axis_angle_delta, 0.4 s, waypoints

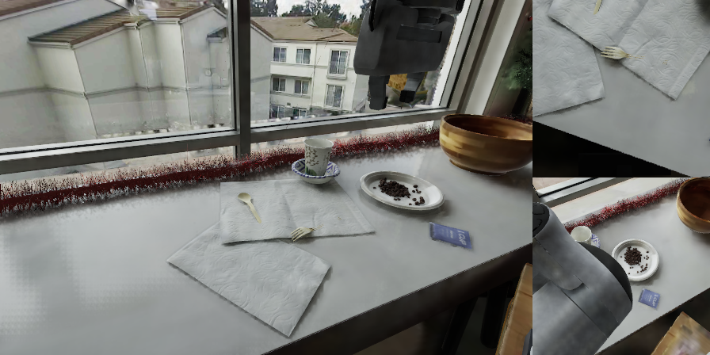R 331 -5 326, -1 2 -100, -4 -100 -2, 78. Camera 169 423 405, 62 -63 -46, -70 -71 2

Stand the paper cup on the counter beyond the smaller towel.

position: 5.0 -2.1 1.0
